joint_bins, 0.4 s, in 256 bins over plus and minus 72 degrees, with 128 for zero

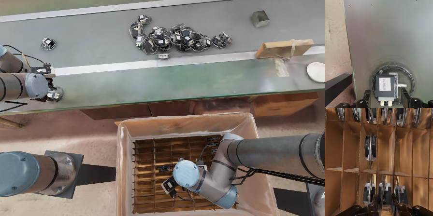R joints 159 -47 121 -163 -90 -33, 57 10 -120, 0 -1 -100, -97 -22 0, 24. L joints 94 -84 143 -149 -89 92, 337 660 38, 0 0 -100, 100 6 0, 52. Camera 50 52 737, 35 10 -93, 12 -99 -6

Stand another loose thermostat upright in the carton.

128 128 128 128 128 128 105 128 128 128 127 128 128 150
